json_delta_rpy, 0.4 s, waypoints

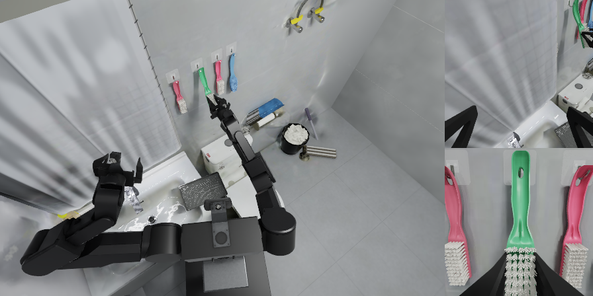R 648 -10 518, 86 47 23, 48 -88 0, 29. L 265 308 680, 93 0 -36, -11 -96 -28, 99. Camera -119 -8 1383, 49 -3 -87, -10 -100 -2

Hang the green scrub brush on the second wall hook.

{"right": {"position": {"x": 13.8, "y": 8.5, "z": -9.6}, "rotation": {"roll": 2.7, "pitch": -3.9, "yaw": -0.2}, "grip": 0.16}}
